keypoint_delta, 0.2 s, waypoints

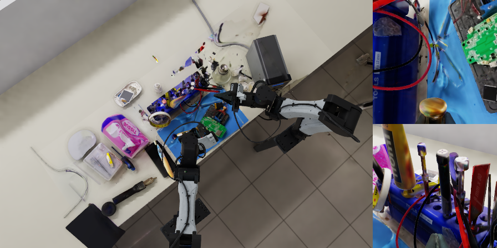R 121 1204 316, -98 12 15, 15 1 99, 0. L 30 1248 181, 14 66 74, 49 60 -63, 10. Camera 1373, 0 99 17, 100 0 0

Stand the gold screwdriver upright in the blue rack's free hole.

R500500500 L514516500474464537466473516
